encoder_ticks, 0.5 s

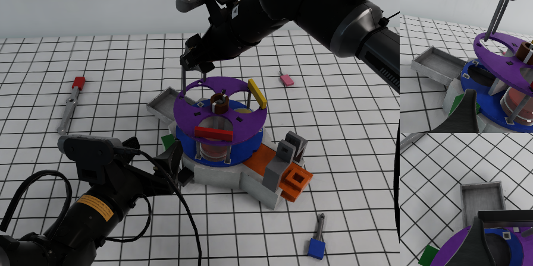R joints 31 127 -128 13 54 -16, 492 52 207, 44 52 -73, 71 -70 -7, 62. L joints -31 89 -21 -5 -50 -15, 344 122 153, 88 -42 -20, -36 -88 30, 73. Camera 17 48 581, 64 1 -77, -1 -100 -2
2398,3495,595,2194,2666,1863,62,1700,3058,1814,1990,1476,1879,73

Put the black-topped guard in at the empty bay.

2409,3476,626,2188,2628,1828,20,1700,3058,1814,1990,1476,1879,73
